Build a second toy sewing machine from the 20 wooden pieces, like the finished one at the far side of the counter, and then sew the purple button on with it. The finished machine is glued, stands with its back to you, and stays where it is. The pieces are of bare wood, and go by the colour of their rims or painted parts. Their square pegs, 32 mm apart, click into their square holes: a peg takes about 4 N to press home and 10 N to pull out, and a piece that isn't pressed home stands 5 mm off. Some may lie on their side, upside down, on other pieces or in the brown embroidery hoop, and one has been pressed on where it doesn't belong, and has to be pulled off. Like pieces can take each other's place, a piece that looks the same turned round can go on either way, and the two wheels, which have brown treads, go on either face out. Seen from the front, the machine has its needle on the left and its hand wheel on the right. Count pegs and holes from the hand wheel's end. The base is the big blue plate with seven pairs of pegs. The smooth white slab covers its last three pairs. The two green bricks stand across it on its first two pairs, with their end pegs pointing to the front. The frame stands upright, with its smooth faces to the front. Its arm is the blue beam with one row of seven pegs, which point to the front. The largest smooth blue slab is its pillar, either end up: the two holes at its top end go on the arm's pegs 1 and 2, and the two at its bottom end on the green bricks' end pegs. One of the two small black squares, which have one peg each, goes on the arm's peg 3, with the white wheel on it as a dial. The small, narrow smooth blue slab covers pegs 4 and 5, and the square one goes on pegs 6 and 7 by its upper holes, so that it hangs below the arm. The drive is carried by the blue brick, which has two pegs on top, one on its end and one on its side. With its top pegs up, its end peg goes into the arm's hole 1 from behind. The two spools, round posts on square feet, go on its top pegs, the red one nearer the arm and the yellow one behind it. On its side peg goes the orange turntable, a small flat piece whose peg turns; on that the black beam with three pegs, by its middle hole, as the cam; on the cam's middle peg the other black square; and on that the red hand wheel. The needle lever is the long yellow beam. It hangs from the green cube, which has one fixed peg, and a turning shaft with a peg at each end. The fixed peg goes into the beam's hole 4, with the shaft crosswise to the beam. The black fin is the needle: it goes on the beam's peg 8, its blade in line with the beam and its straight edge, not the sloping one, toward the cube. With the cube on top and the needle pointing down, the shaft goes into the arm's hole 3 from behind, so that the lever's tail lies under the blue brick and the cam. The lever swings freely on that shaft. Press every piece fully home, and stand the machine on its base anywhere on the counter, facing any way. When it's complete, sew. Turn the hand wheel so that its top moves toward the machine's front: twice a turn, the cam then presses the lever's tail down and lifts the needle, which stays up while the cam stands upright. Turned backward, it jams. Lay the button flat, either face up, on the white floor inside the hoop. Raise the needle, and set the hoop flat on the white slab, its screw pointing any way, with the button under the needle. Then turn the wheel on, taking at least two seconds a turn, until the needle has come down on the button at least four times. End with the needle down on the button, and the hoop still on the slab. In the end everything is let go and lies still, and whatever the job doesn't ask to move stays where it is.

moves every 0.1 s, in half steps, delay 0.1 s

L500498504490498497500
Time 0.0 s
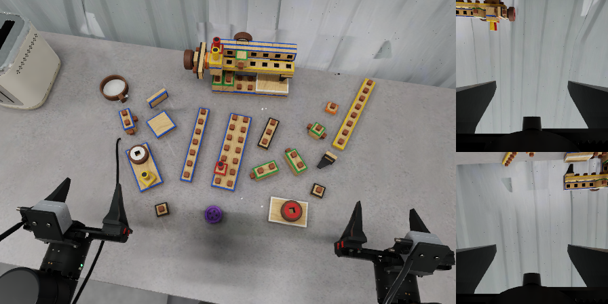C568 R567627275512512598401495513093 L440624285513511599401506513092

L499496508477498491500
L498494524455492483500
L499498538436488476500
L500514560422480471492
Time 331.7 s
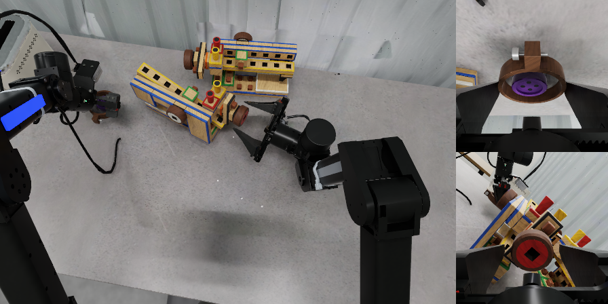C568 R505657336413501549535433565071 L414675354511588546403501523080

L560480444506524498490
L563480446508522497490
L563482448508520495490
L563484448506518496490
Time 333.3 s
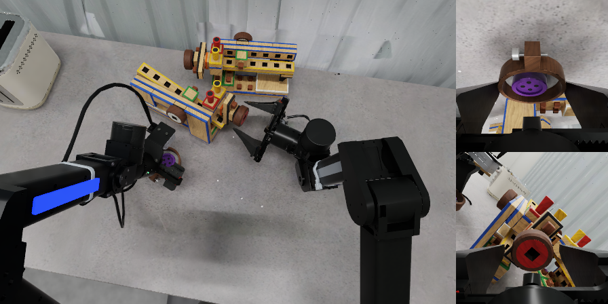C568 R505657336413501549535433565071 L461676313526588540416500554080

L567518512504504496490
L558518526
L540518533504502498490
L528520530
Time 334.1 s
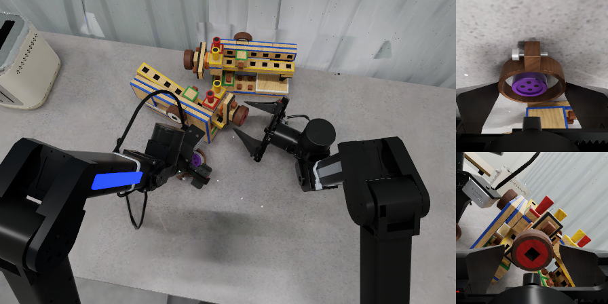C568 R505657336413501549535433565071 L474686317527588540418500558080

L504502504
hold
hold
hold
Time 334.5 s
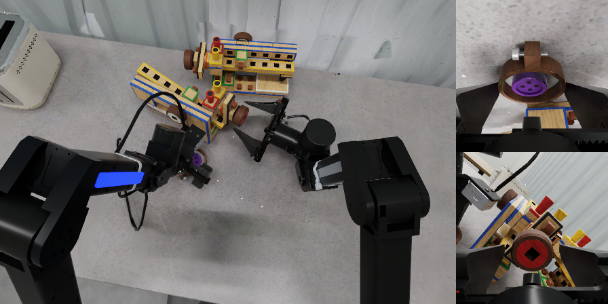C568 R505657336413501549535433565071 L475687318528587541418499558080

L500500500500500498514
L498500502500500500514
L492484495500500500512
L489466489
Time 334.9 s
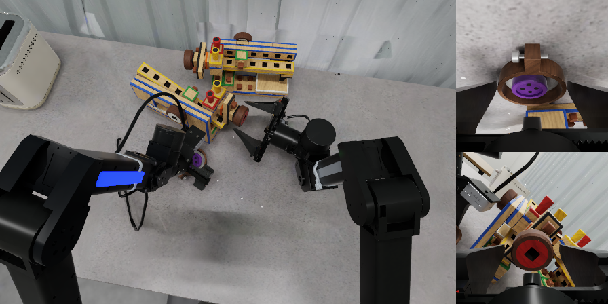C568 R505657336413501549535433565071 L474688318528587540418500558091

L483426485503500492500
L481396483505502484500
L482392507521516453500
L484406529535528428500
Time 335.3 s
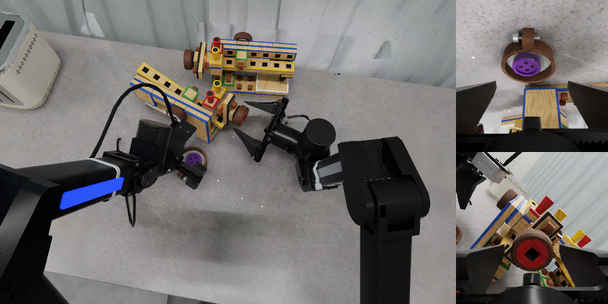C568 R505657336413501549535433565071 L471674316534583543419504558092

L478436524551542424500
L477448514566550432500
L485500485567554449500
L490538467566552466500
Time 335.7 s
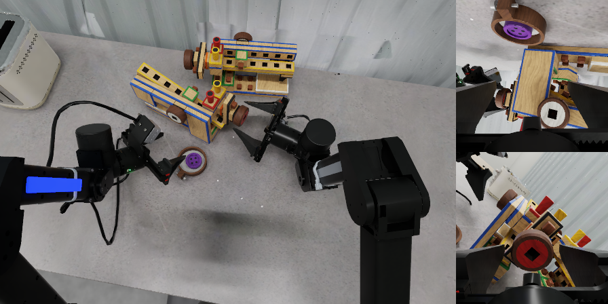C568 R505657336413501549535433565071 L465667320573546550437517576092

L510566463547540483500
L522574470530528496500
L529548488516516501500
L528528494508510499500
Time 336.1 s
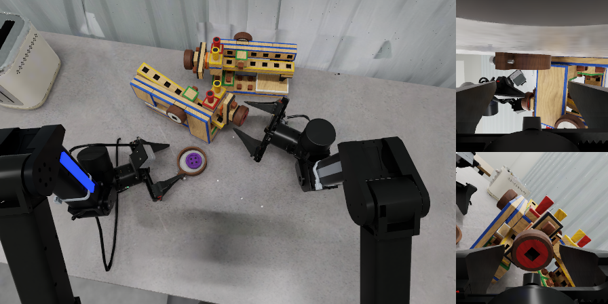C568 R505657336413501549535433565071 L466681315587527542456503589092

L518504499506504500500
L508498495
L502494496
L502494498
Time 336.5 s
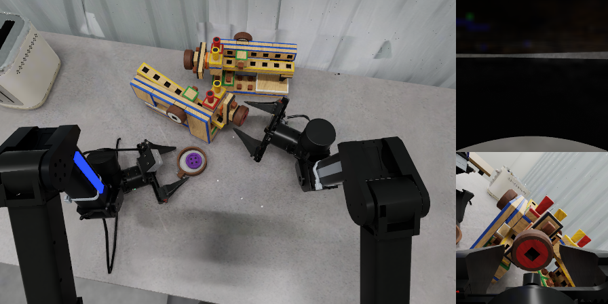C568 R505657336413501549535433565071 L468684315587526541458500591092

L502494498
L502494496
L502494498
L502496498
hold
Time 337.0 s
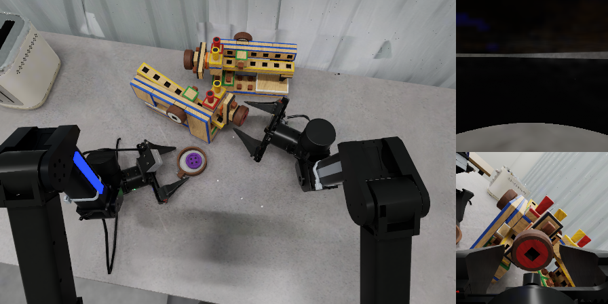C568 R505657336413501549535433565071 L468684315587527541458500591092

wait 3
L512504505500504498500
L523506511
L531512512
L533516512
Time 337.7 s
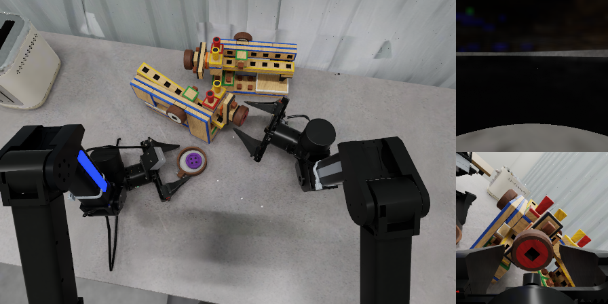C568 R505657336413501549535433565071 L471683316589525539460500592092

L523514513
L515510509
L505508508498498502460
L500508504498498502460
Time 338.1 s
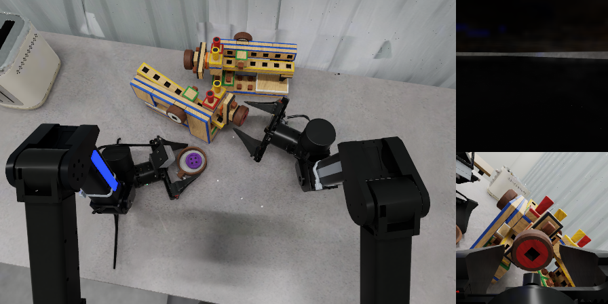C568 R505657336413501549535433565071 L476685318589525538461500592086

L498508502498498502460
L498508500498498502460
L498508500498498502460
L498508500
